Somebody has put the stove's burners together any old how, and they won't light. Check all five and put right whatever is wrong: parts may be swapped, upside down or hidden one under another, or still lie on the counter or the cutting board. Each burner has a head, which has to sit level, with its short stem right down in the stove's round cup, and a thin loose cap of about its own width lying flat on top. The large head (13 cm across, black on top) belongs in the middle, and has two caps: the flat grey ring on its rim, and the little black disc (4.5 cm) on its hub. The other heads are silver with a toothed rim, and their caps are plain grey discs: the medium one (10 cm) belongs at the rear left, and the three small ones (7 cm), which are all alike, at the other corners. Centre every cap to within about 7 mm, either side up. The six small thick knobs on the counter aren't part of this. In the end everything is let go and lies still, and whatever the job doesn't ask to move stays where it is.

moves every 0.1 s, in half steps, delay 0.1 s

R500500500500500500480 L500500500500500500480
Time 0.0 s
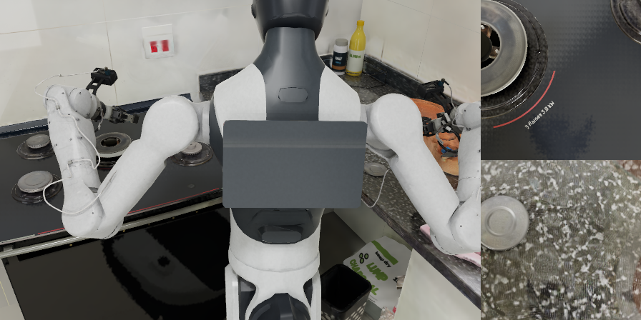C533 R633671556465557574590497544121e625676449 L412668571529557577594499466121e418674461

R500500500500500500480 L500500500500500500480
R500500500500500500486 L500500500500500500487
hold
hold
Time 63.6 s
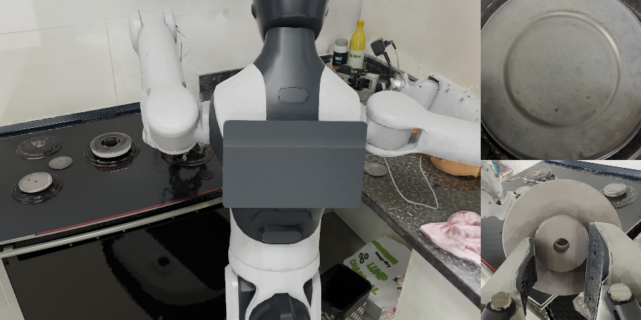C533 R569632567407493537535519592028e656637470 L460712595521564574595503470094e447592544

hold
L500500500500500500516
L500502500500500500516
L500488500500500500513
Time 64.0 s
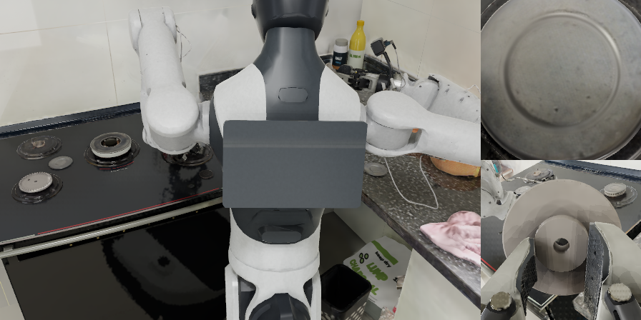C533 R569632567407493537535519592028e656637470 L460712595521564574595503470106e448590543

L500474500
L498442500500500500510
L498418500500500500510
L499442504504500501506
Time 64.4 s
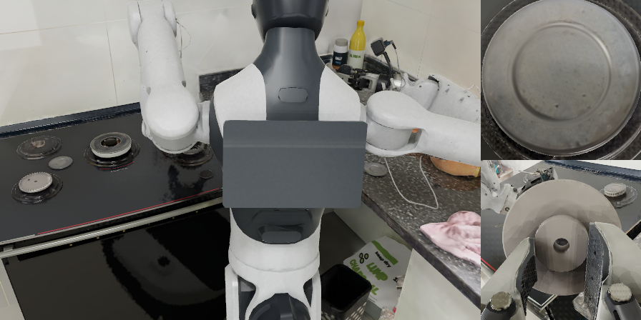C533 R569632567407493537535519592028e656637470 L460704595521565573596503471114e448585540

L499480504
hold
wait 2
L466494508502492502500e489496494
L378478528505466507500e461490477
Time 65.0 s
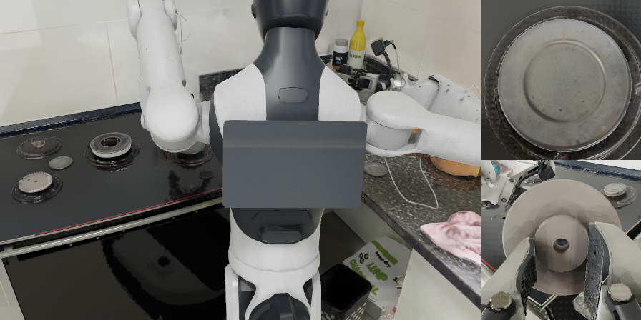C533 R569632567407493537535519592028e656637470 L458699595519564575596504472117e446580534

L263458535510434510500e425486455
L175450501510408510500e396490434
L288470484505440505500e431494454
L281482438504436501500e428504445
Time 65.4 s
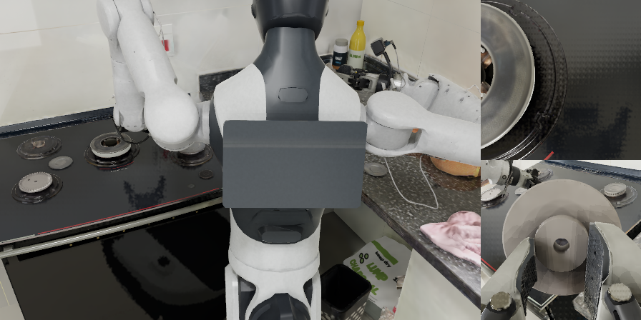C533 R569632567407493537535519592028e656637470 L412693598480560577598510517117e434578527

L210502367501404494500e400516420
L297508392501432496500e429514441
L347528372500440490500e439522443
L334552321497424483500e429532429
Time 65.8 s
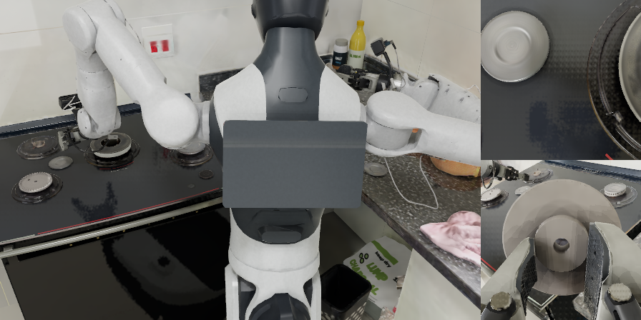C533 R569632567407493537535519592028e656637470 L368694577447561558577507564117e419581515

L357568303493426483500e433540430
L429546380496458487500e461526457
L475518455499484494500e485512481
L493502493
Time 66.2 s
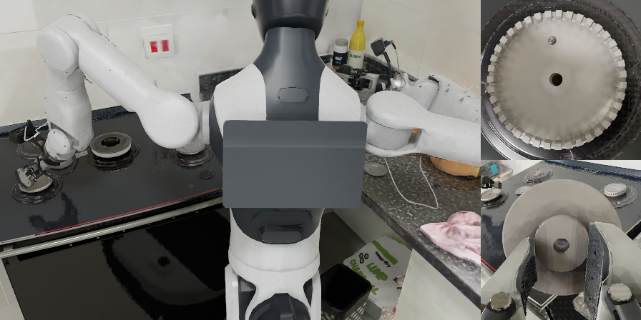C533 R569632567407493537535519592028e656637470 L346704546435569531546503589117e409586504

hold
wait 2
L498504500
L498508500
L500510500
